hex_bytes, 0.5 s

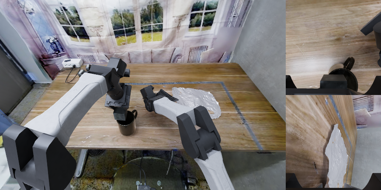R 178 602 495, 65 42 63, 36 -90 23, 43. L -113 490 370, 4 91 41, 99 1 -10, 49. Camera 657, -1 73 68, 100 2 0

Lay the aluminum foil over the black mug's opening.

7FF7FE8038018067FF6A57B88817E37AE7F88D57D1
